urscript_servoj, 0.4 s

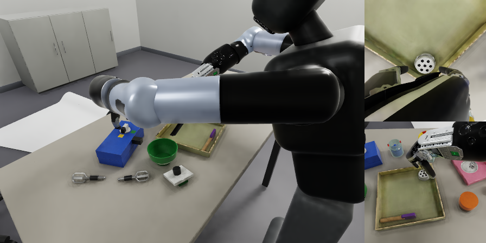R joints -106 -34 96 -79 6 25 33, 395 -9 39, 0 0 -100, 66 75 0, 56, tips 1 7 146, -9 80 135, -10 40 76, -28 43 76, -45 48 72. L joints -93 48 -75 -45 -22 -47 -25, 474 224 96, -7 -2 -100, 37 -93 0, 50, tips -21 6 142, -11 69 129, 0 49 79, 16 48 69, 34 54 70. Camera -32 591 496, 49 -67 -56, -81 -59 0
servoj([-1.8584, -0.5912, 1.6789, -1.3735, 0.1065, 0.4342, 0.5712]) # right
rq_move(109) # right
set_thumb([0.001, 0.007, 0.146]) # right
set_index([-0.009, 0.080, 0.135]) # right
set_middle([-0.010, 0.040, 0.076]) # right
set_ring([-0.028, 0.043, 0.076]) # right
set_little([-0.045, 0.048, 0.072]) # right
servoj([-1.6315, 0.8421, -1.3038, -0.7933, -0.3805, -0.8277, -0.4306]) # left
rq_move(118) # left
set_thumb([-0.021, 0.006, 0.142]) # left
set_index([-0.011, 0.069, 0.129]) # left
set_middle([0.000, 0.049, 0.079]) # left
set_ring([0.016, 0.048, 0.069]) # left
set_little([0.034, 0.054, 0.070]) # left

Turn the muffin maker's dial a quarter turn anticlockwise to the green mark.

rq_move(95) # right
set_thumb([0.001, 0.008, 0.146]) # right
set_index([-0.009, 0.079, 0.135]) # right
servoj([-1.6351, 0.7830, -1.3011, -0.6832, -0.3626, -0.8840, -0.4307]) # left
rq_move(104) # left
